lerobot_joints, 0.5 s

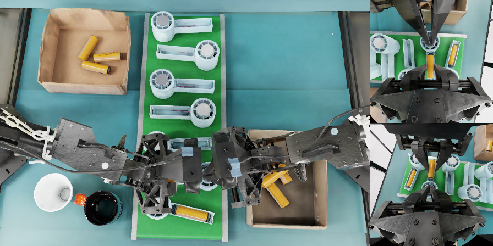R joints 10 -3 43 4 9 -3, -73 -64 97, -11 65 -75, 99 17 0, 0. L joints -13 12 19 10 36 -22, -77 16 82, 1 -41 -91, -100 -5 1, 20. Camera -156 -17 781, 27 1 -96, 2 -100 -1
{"right_j1.pos": 9.7, "right_j2.pos": -3.3, "right_j3.pos": 42.7, "right_j4.pos": 4.0, "right_j5.pos": 9.0, "right_j6.pos": -3.4, "right_grip.pos": 0, "left_j1.pos": -12.9, "left_j2.pos": 11.5, "left_j3.pos": 19.4, "left_j4.pos": 9.6, "left_j5.pos": 35.7, "left_j6.pos": -22.3, "left_grip.pos": 31}

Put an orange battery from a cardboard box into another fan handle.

{"right_j1.pos": 9.6, "right_j2.pos": -2.8, "right_j3.pos": 43.2, "right_j4.pos": 5.1, "right_j5.pos": 9.5, "right_j6.pos": -4.4, "right_grip.pos": 0, "left_j1.pos": -13.1, "left_j2.pos": 11.5, "left_j3.pos": 19.3, "left_j4.pos": 10.3, "left_j5.pos": 35.4, "left_j6.pos": -22.9, "left_grip.pos": 54}
